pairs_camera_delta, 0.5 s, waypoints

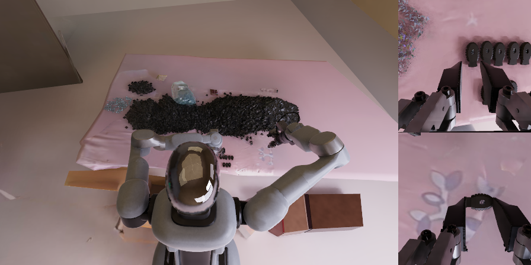R 461 87 1412, -13 32 94, 88 -40 26, 29. L 130 147 1387, 21 36 91, 98 -6 -20, 21. Camera 1273, 0 -56 -83

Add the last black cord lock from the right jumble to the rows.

R: position x=+0 y=-1 z=-8 rotation rx=-0.2 ry=-0.1 rz=+0.1 grip=-6 | L: position x=+1 y=-3 z=-7 rotation rx=+0.1 ry=+0.4 rz=-0.1 grip=-1
